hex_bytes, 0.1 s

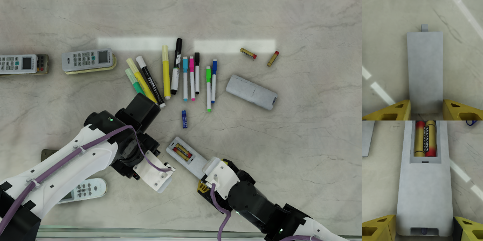R 57 833 35, -57 66 48, 64 0 77, 44. L -93 834 62, 22 96 -19, -63 -1 -78, 25. Camera 847, -1 98 20, 100 1 0

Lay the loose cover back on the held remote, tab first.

800800800800800800A2B82680F7797F2803800C97
